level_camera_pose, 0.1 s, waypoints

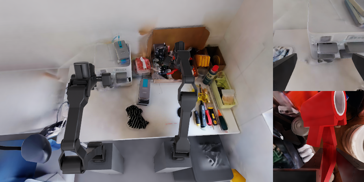R 266 859 669, 15 92 37, 87 5 -49, 15. L -226 663 468, 0 64 77, 100 -2 1, 85. Camera 940, -1 87 50, 100 2 0
R566715417515592537587505451015 L444666367500564577600498501085

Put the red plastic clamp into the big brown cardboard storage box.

R566721417515594529587502451000
